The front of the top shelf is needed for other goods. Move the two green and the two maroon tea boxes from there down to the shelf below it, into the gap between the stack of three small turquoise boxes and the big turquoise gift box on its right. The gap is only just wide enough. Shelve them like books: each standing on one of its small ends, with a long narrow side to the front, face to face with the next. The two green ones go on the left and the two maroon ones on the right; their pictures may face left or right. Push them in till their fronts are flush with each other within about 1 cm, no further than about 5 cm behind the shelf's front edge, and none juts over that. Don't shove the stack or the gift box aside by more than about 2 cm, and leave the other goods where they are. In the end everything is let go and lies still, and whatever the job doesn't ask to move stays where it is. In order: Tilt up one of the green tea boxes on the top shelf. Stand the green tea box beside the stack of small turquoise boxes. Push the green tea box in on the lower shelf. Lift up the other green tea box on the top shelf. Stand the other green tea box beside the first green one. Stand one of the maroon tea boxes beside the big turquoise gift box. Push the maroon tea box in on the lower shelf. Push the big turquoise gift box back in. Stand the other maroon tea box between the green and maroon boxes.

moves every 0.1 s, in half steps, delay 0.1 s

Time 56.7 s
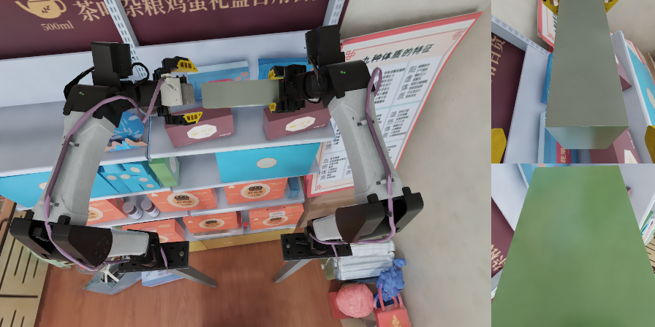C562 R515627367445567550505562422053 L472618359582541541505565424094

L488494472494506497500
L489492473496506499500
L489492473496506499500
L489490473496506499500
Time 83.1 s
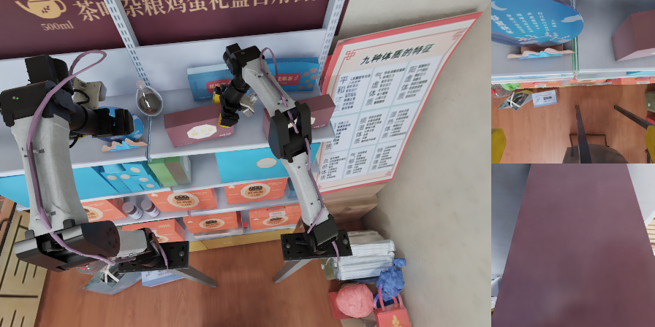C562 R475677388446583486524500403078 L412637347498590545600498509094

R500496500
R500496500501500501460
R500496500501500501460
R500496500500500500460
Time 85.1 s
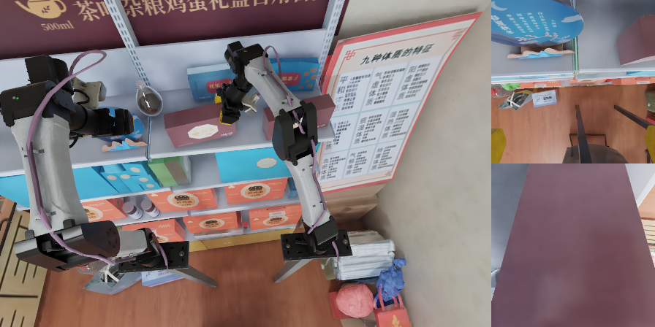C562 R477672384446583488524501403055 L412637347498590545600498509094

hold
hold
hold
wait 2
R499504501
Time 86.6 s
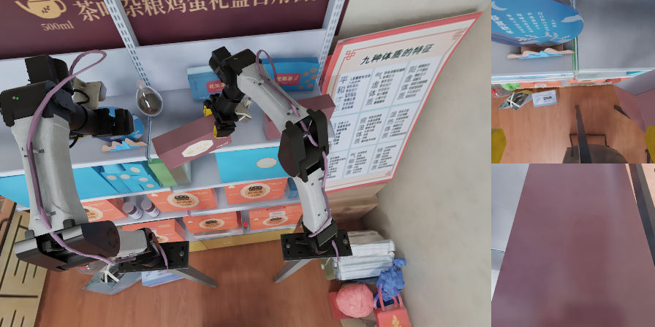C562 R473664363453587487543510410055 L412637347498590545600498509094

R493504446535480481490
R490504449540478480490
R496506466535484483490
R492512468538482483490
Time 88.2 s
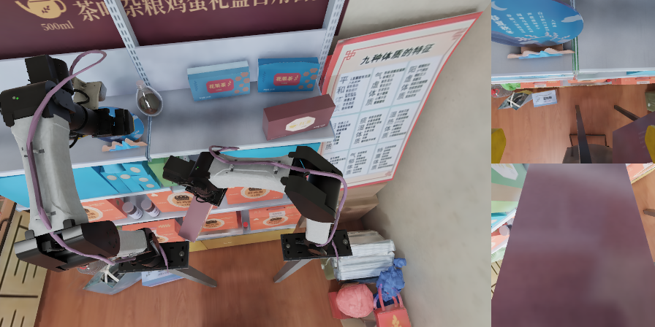C562 R468692323488595528591522464055 L412637347498590545600498509094

R481576532562476484490
R483578539562476481490
R482574546563478482490
R481566556565478484490
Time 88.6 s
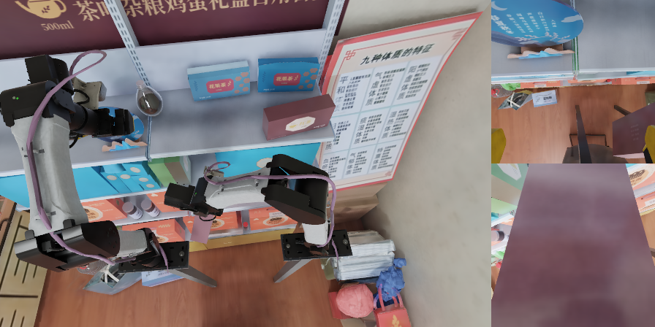C562 R468704322491590542596519481055 L412637347498590545600498509094

R481560564566478485490
R481550573565480487490
R481536576563484488490
R482520571558488491490
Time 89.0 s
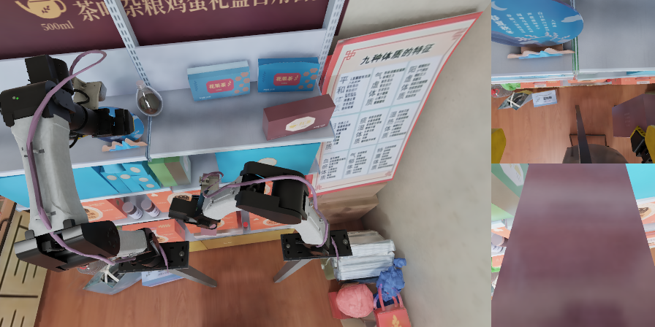C562 R466718327492581558599512498055 L412637347498590545600498509094

R485506568552492494490
R491498563547496494490
R498496561542500493490
R504496554539504493490
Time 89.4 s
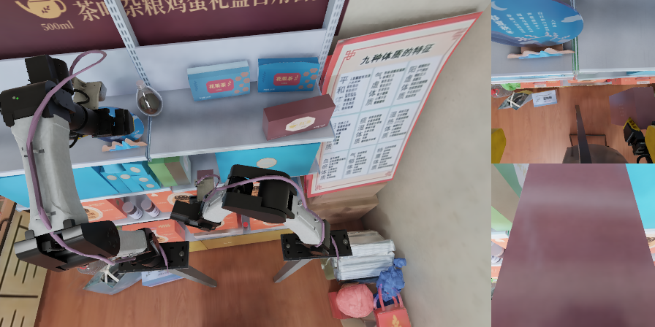C562 R463723332488572568599508510055 L412637347498590545600498509094

R507496548535504492490
R508494544534506493490
R508494544532506495490
R510496542532506495490
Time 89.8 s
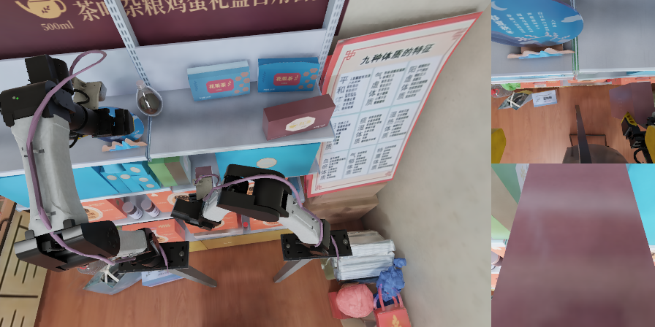C562 R462725337487567573599504514055 L412637347498590545600498509094

R510494539530508495490
R512492531528508496490
R514490526524510498490
R512488525523510499490
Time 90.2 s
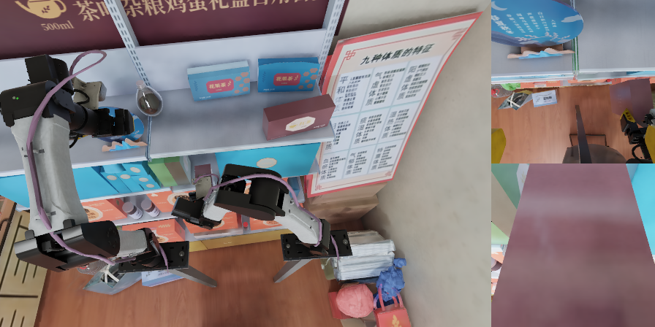C562 R461726339487564575599502515055 L412637347498590545600498509094

R516490524523510499490
R516490524521512498490
R519490521520510497490
R516490518517510497490
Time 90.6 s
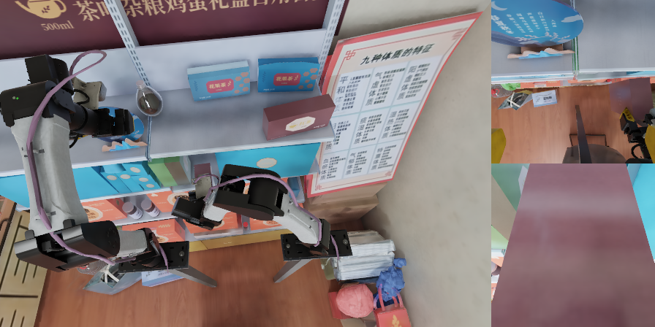C562 R461726340487562577599502515056 L412637347498590545600498509094

R512486514514508500490
R507488510511506500490
R506492505507504498490
R504498501
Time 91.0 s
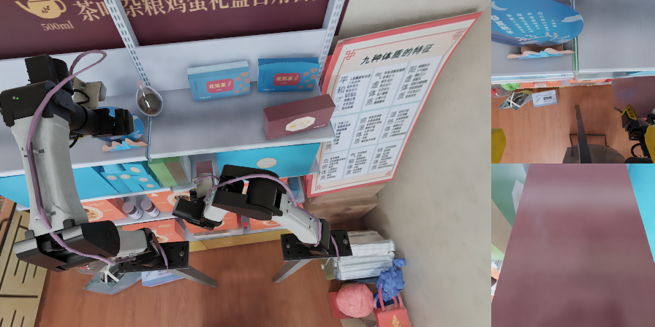C562 R462725342490557581599501512056 L412637347498590545600498509094

hold
hold
hold
hold
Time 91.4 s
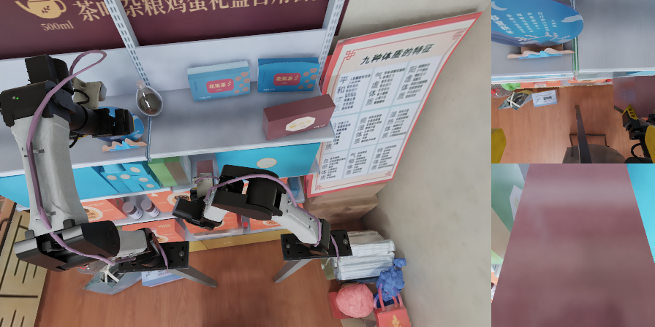C562 R463724343491556583599500511056 L412637347498590545600498509094

hold
R499504521
R499506545
R495504567
R487500575
R475494573499494507490
R473486576503496508490
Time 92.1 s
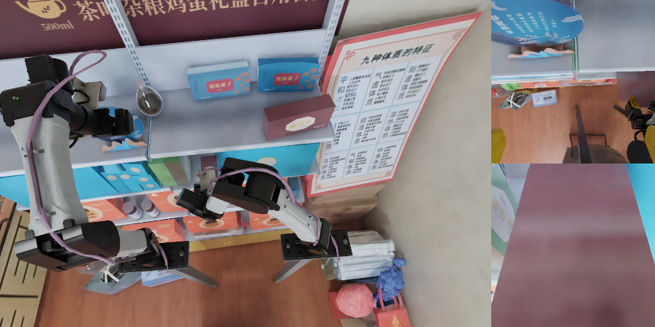C562 R466727350494558581599496510056 L412637347498590545600498509094

R474482560505496510490
R475482553505496510490
R473482549505496510490
R473482543505496510490
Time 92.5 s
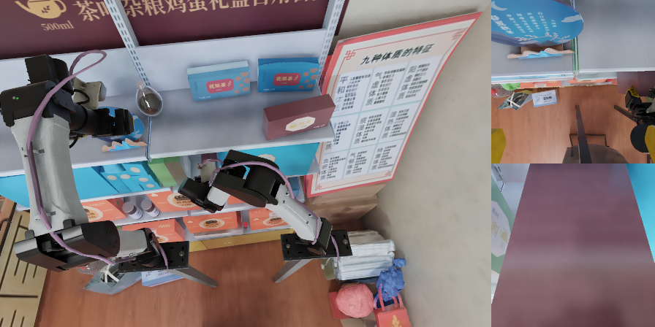C562 R466728357494559581599496510056 L412637347498590545600498509094

R476486543506498511490
R477490539506498511490
R477494536506498511490
R477494533506498511490
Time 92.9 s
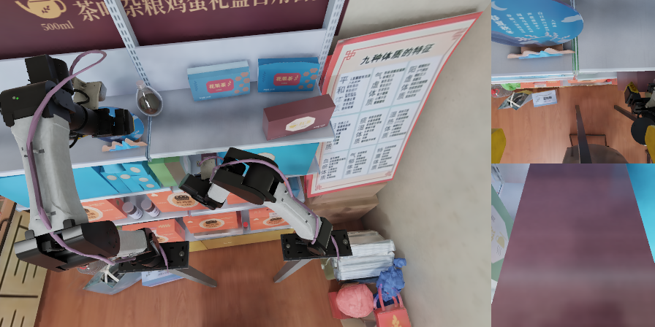C562 R465729360494559581599495511057 L412637347498590545600498509094

R478496529505500513490
R480500528505500513490
R480506525505500513490
R482504522503500511490
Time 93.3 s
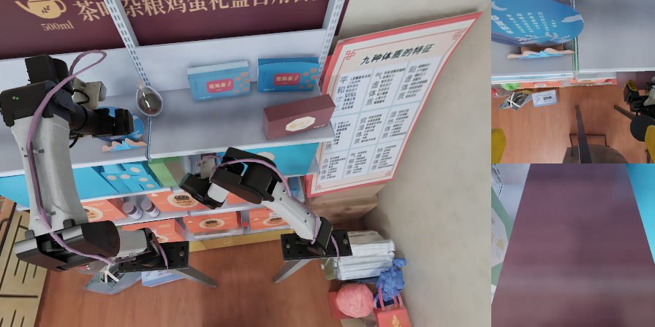C562 R465730361494558581599495511056 L412637347498590545600498509094

R485504519500500511490
R485502516499498510490
R485502516499498510490
R485502516499498510490
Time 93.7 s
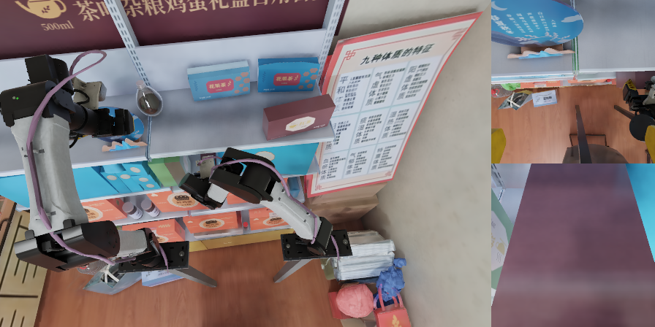C562 R464730362493556582599496511056 L412637347498590545600498509094

R486502515499498510490
R486502515499498510490
R488502513497498509490
R488502510497498509490
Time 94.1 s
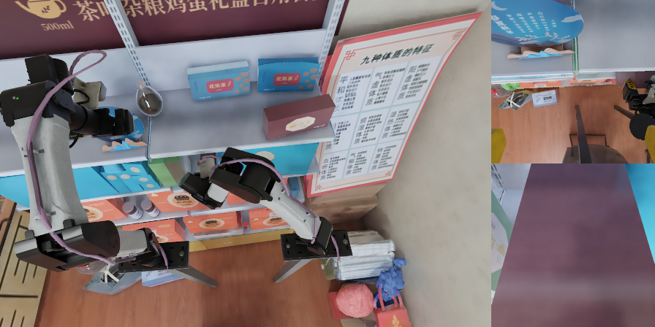C562 R464730363493556583599496511056 L412637347498590545600498509094

R488502510497498509490
R489502509497498509490
R489504506497498509490
R487504505499498507490
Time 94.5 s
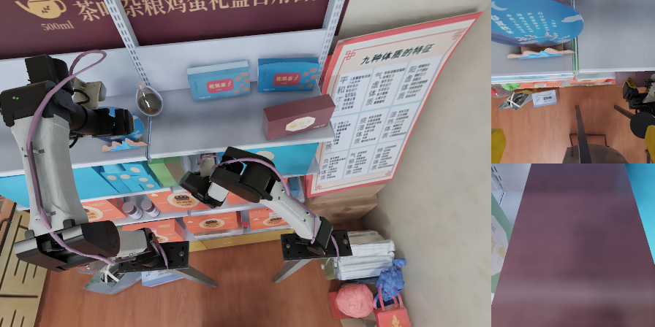C562 R464730364493556583599497511056 L412637347498590545600498509094

R490502502497498506490
R493498496
R496500493
R497500492
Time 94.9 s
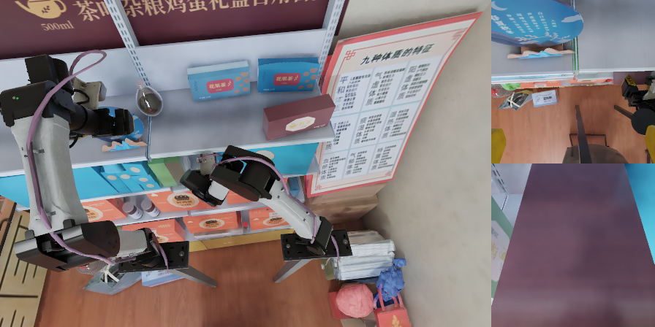C562 R463730365491556582599500511057 L412637347498590545600498509094

R497500492
R497500492
R498500493
R500500494
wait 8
R501500499499500499539
R501500499499500499539
R503498500500500500532
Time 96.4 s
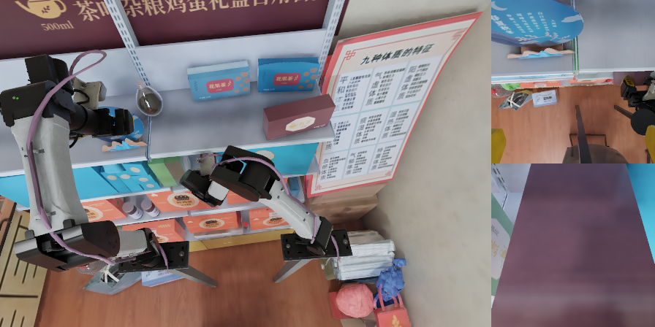C562 R463731365491556582599500511062 L412637347498590545600498509094

R500492506
R500488508506502503500
R500488508506502503500
R500488508506502503500
R502496483511502502500
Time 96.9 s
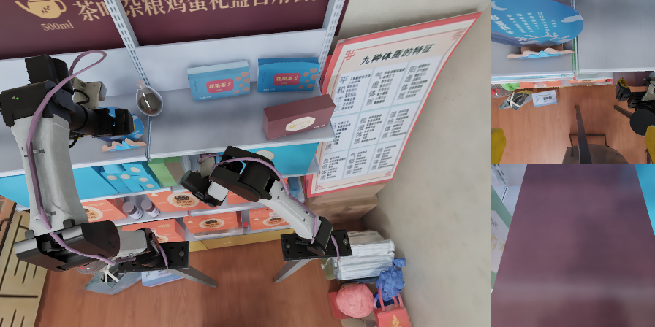C562 R463732364491558581599500512094 L412637347497590545600498509094

R506506459517502502500
R509516435521502501500
R510522425523504502500
R514550453521506504500
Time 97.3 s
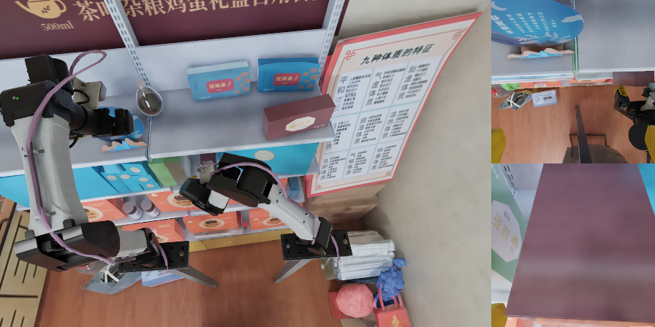C562 R462731357488552584599501514094 L412637347497590545600498509094

R523580481518508501500
R527602501516510498460
R522602509514510500460
R505562510513506504460
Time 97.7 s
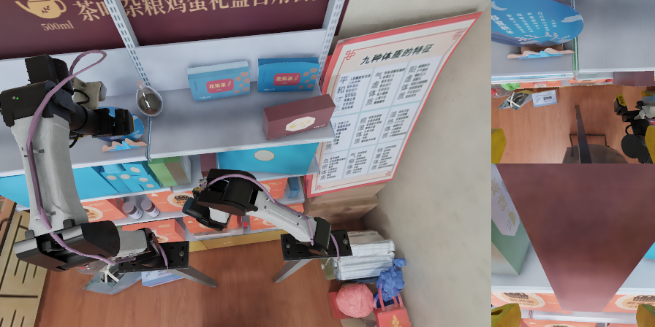C562 R463743351488546588599499514065 L412637347497590545600498509094

R500556508514504505464
R504564507514504502473
R509580505514504500491
R520588502511504494500
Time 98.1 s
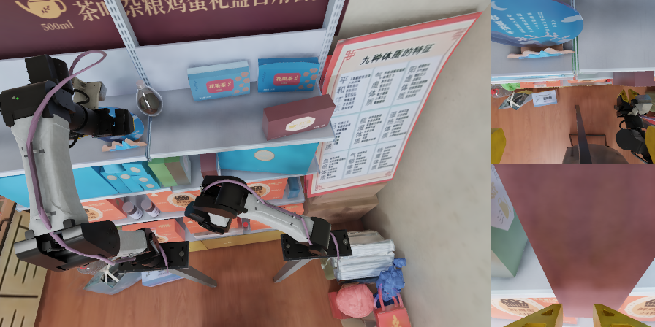C562 R462750353488541590599503512019 L412637347497590545600498509094

R517558514508502494500
R512530528507502496500
R510510539506502497500
R510512548
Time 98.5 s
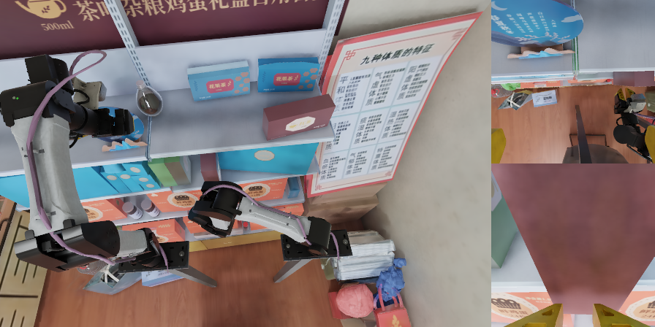C562 R462759355488537592599502512019 L412637347497590545600498509094

R514520546
R513526542498498493500
R511530535497496492500
R509530531497496492500
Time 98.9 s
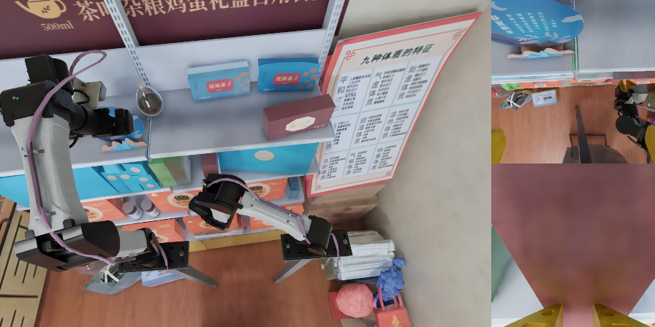C562 R462757363490535593599504509019 L412637347497590545600498509094

R511532524497496492500
R510532518496496493500
R512532514496496493500
R513532512496496493500
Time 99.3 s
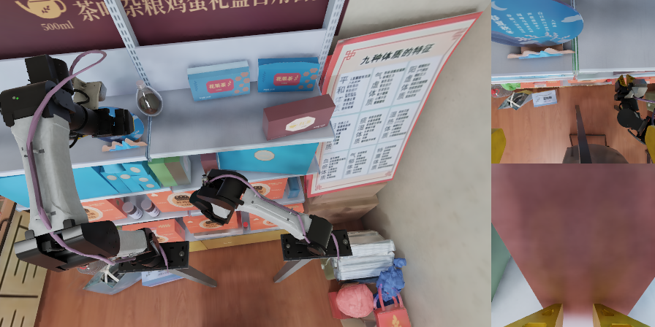C562 R461757367490534593600503509019 L412637347497590545600498509094

R512532514497496494500
R512532514497496494500
R512532511497496494500
R511532505497498494500
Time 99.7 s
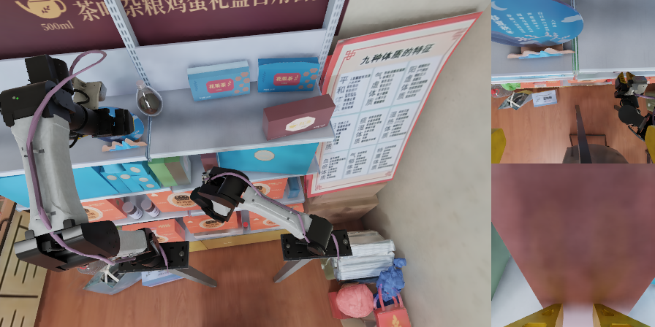C562 R461757370490535593599503510019 L412637347497590545600498509094

R511532500497498494500
R513532498497498494500
R514532497497498494500
R514532497497498494500
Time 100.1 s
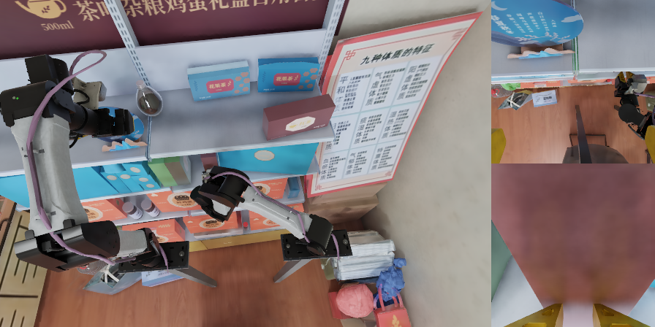C562 R461757371489534593599503510019 L412637347497590545600498509094

R514528497496498496500
R507516498
hold
hold
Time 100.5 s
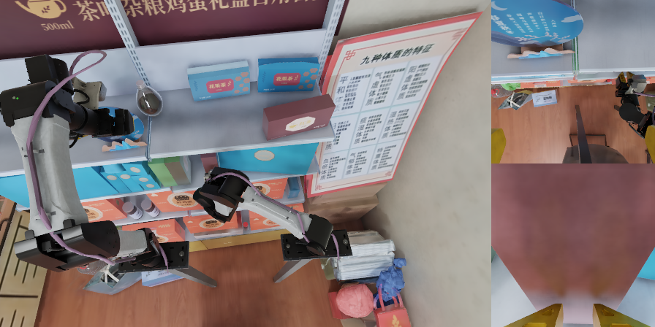C562 R463761370490536593599500511019 L412637347497590545600498509094

hold
R503498470
R507498440
R533502432492504503500
R549496436485508510500
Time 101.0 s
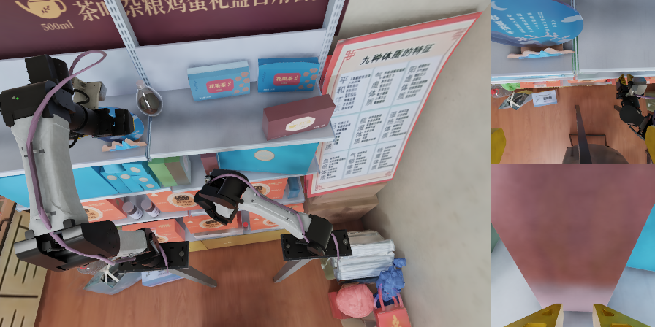C562 R464763366489538592599499513019 L412637347497590545600498509094

R568484465478514518540
R572472488471520525540
R551472498474516525540
R552480500470518526537
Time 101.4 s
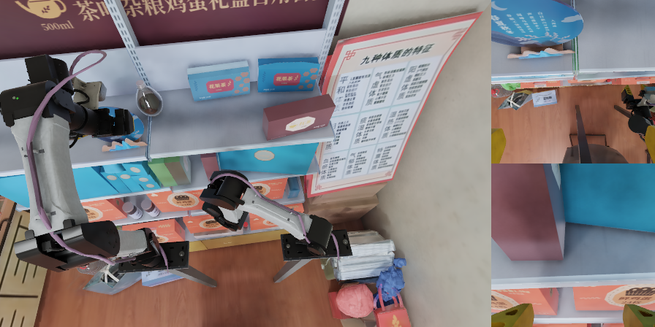C562 R477764358492549587600503508063 L412637347497590545600498509094

R561490494465516525527
R552492491470514521509
R556490495467516521500
R556490493464518524500
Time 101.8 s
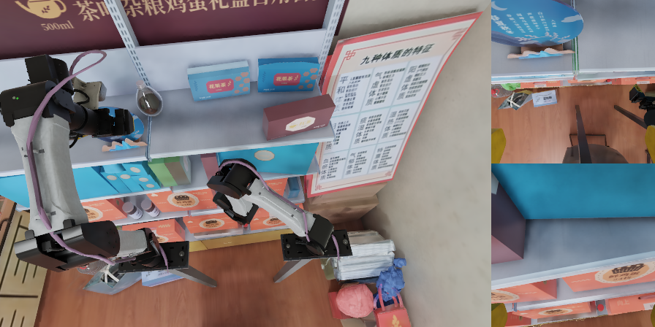C562 R487763358494559580599512498094 L412637347497590545600498509094

R544486492471514519500
R552488491468518519500
R558492488465518519500
R545490487471514516500
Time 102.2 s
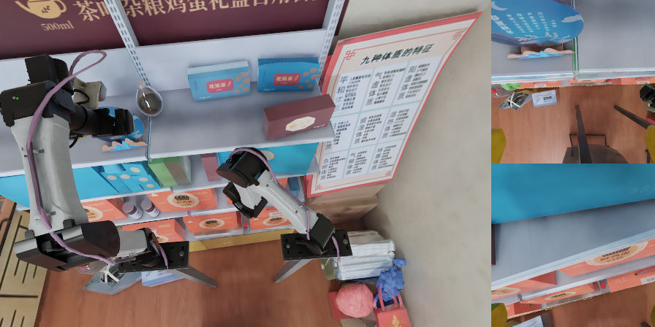C562 R497762358495572570597521485094 L412637347497590545600498509094

R555490486469516518500
R560492480465518519500
R545490482471512516500
R553488481469516518500
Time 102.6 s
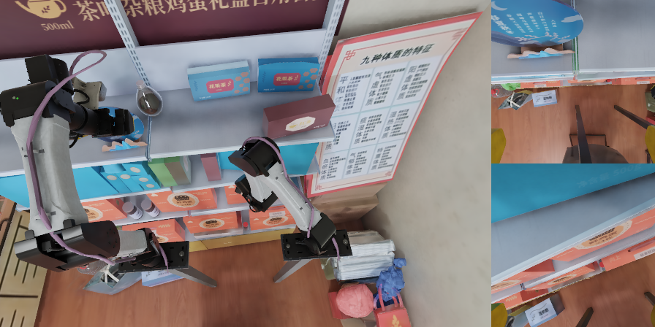C562 R508762356495581559592526472094 L412637347497590545600498509094

R560492474465518519500
R543490475472514515500
R553488473469518518500
R560490466465518519500
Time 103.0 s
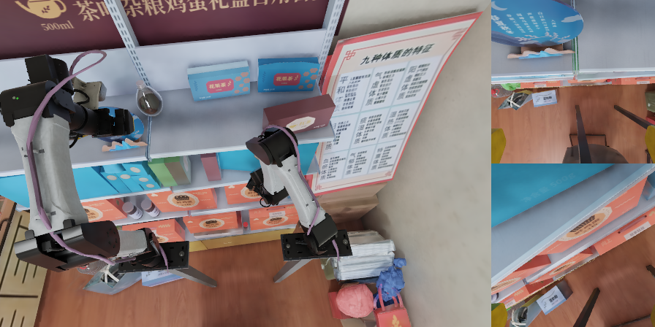C562 R517761356494587549587529460094 L412637347497590545600498509094

R546490469471512516500
R556488470469516518500
R558490459467516518500
R544490462471510516500
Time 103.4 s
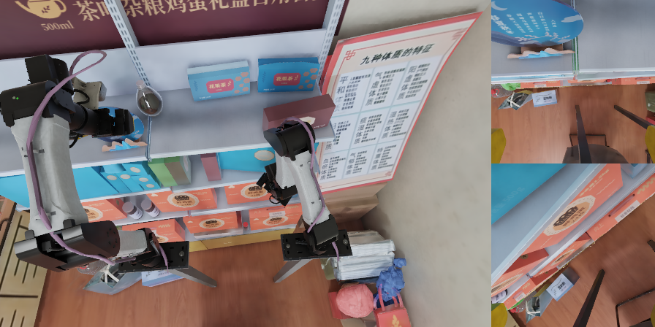C562 R527760353490592537578531445094 L412637347497590545600498509094

R553488464471514519500
R557490457468516522500
R541490459472510518500
R551490463472514521500
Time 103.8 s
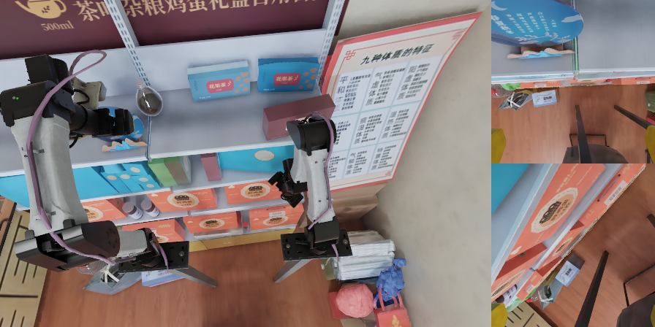C562 R538759350485595527567530432094 L412637347497590545600498509094

R551488463470514526500
R537488472474510522500
R546484477475514523500
R544482473473512529500
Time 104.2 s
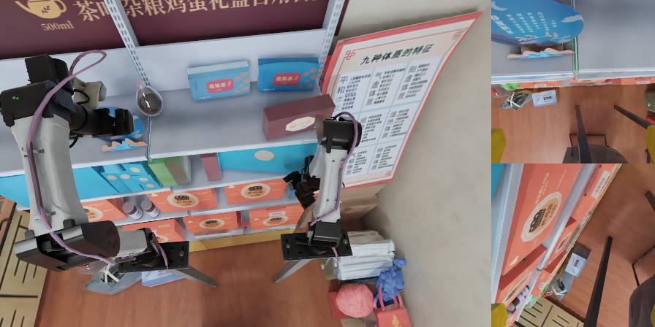C562 R548759349480596521555529421094 L412637347497590545600498509094

R535482472475510526500
R546480472474514528500
R541478468473514532500
R530478468475512529500
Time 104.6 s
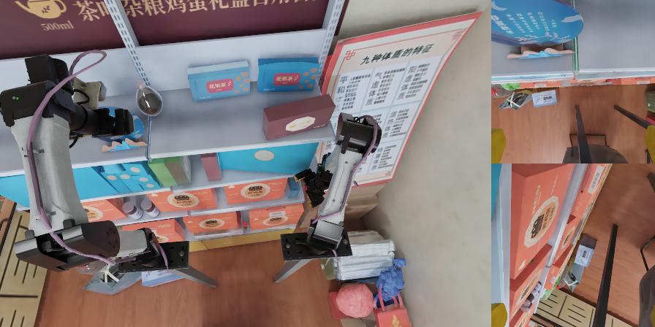C562 R559758350471594516543528414094 L412637347497590545600498509094

R539478471474516533500
R533478465470516538500
R519482465471512536500
R522478474471516539500
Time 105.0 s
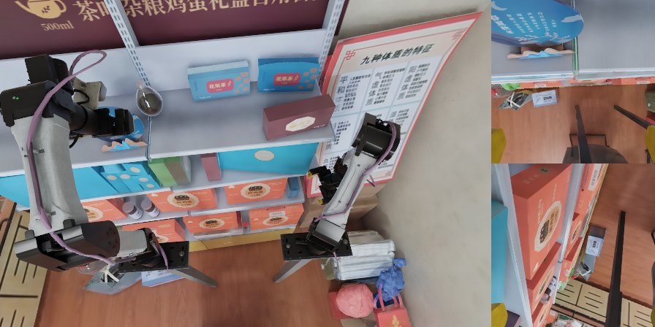C562 R571756353464592516530527408094 L412637347497590545600498509094

R516472480469518545500
R504474484472514542500
R499466501470516543500
R485462513469516548500
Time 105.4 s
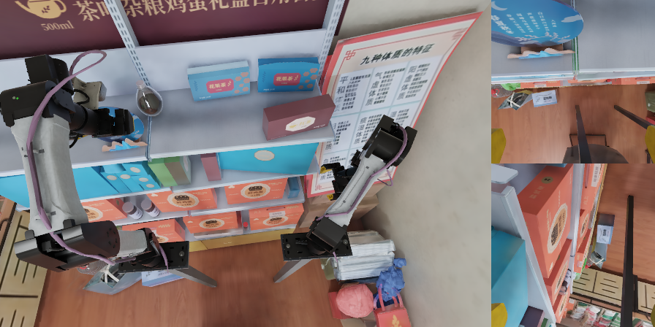C562 R581755357455588514517524405094 L412637347497590545600498509094

R481464518469516548500
R468458528469518548500
R451454531466518548500
R448454541465518549500
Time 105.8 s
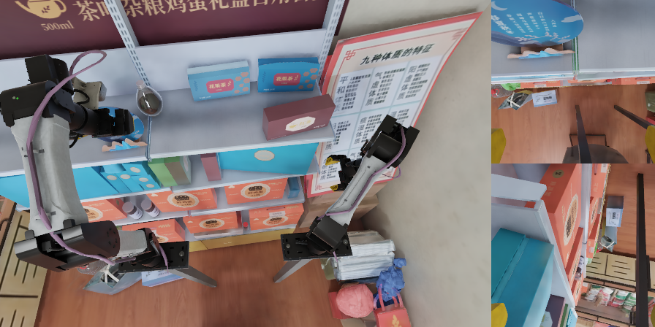C562 R586752366444582513508521403094 L412637347497590545600498509094

R444460527469514542500
R443458526469514542500
R443458520467514541500
R450458527470514538500
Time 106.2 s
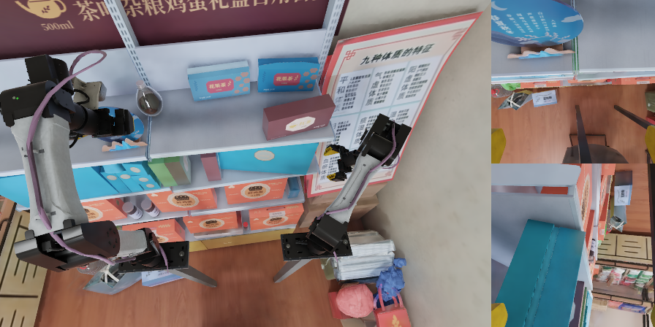C562 R583750376435575512501516401094 L412637347497590545600498509094

R448460523470512535500
R453464503473510532500
R456468497474510528500
R459470491475508526500
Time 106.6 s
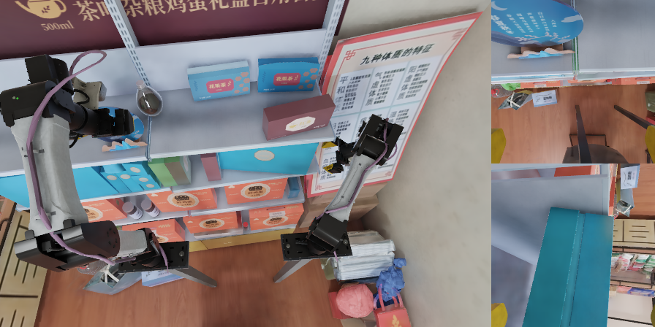C562 R581747384430570511496511401094 L412637347497590545600498509094

R462472497477508525500
R462472500479506522500
R462474497479506522500
R463474495479506522500
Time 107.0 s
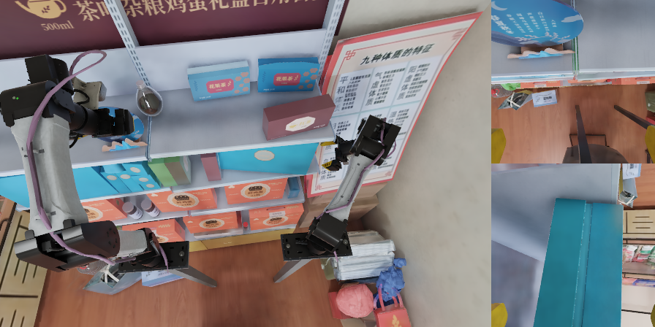C562 R580746386427568511493509401094 L412637347497590545600498509094

R466476495479506522500
R467476494479506522500
R467478488479504519500
R468478484481504518500
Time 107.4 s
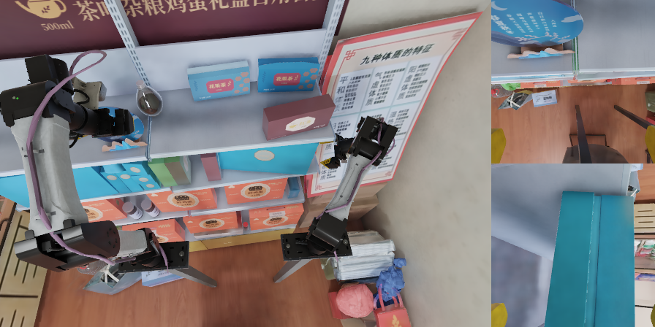C562 R579745389425566511491507401094 L412637347497590545600498509094

R470480480482502516500
R472480480483502515500
R474482481483502515500
R474482481483502515500
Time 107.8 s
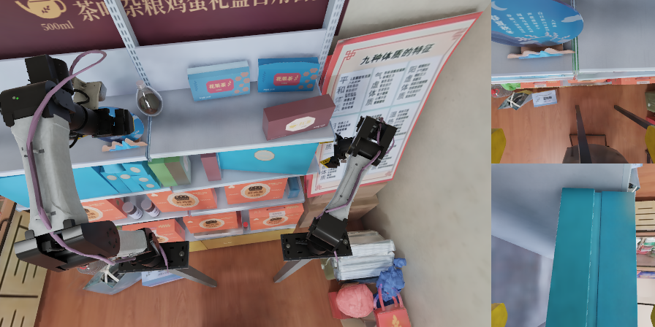C562 R578744389424565511490506401094 L412637347497590545600498509094

R475482482485502513500
R481486485488502510500
R488492489490502507500
R494496492493500504500
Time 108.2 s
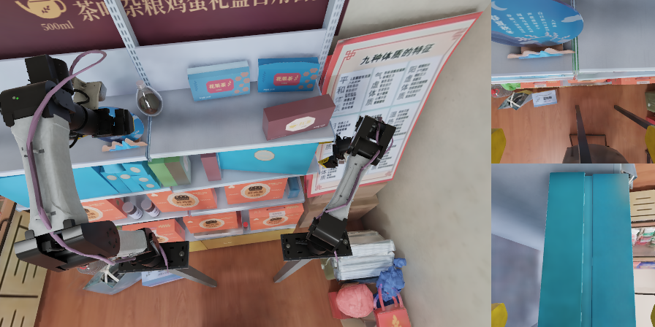C562 R576743388422562509490501401094 L412637347497590545600498509094

R498498493
hold
hold
R503500503
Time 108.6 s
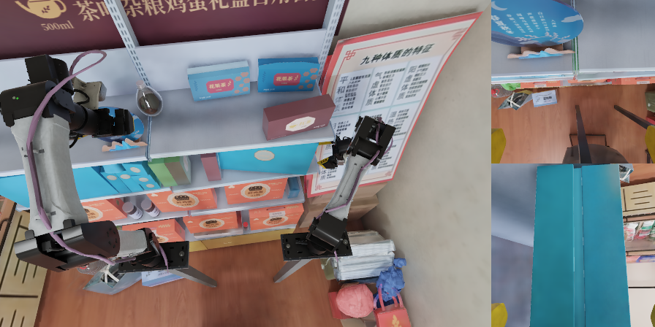C562 R574742387420560507489497401094 L412637347497590545600498509094

R503502503
R503502503
R503502503
hold
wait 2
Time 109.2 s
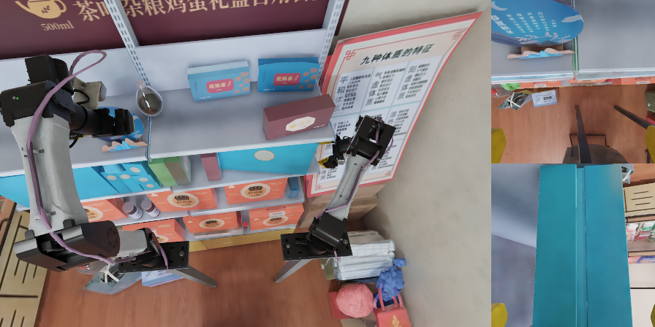C562 R575742387420560507489497401094 L412637347497590545600498509094

hold
R493502499
R487502499
R483502498
R480498501
R483492506
R485484510506504497500
